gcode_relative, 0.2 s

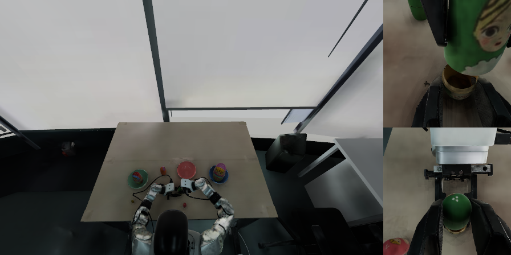R 293 8 78, 0 82 -57, 100 -1 -1, 26. L 295 9 17, 1 -91 -41, -100 -1 2, 28. Camera -46 -45 1077, 65 -2 -76, -1 -100 2

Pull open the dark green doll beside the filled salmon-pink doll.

T1 G91 G1 X-0.3 Y0.2 Z-0.2 A0.0 B0.0 C0.0 S14.6
T2 G91 G1 X0.1 Y-0.8 Z-1.4 A0.7 B0.3 C0.1 S15.9
